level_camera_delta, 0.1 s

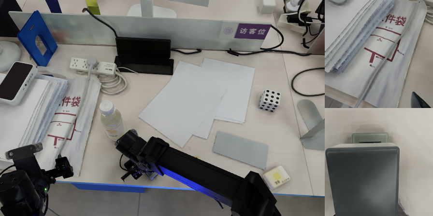R -69 825 250, -17 96 24, 75 -3 66, 39. L -324 675 205, -24 58 78, 96 -1 29, 87. Camera 842, 0 88 48, 100 0 0

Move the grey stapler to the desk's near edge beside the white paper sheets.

R498502497498499501519 L500500500500500500501
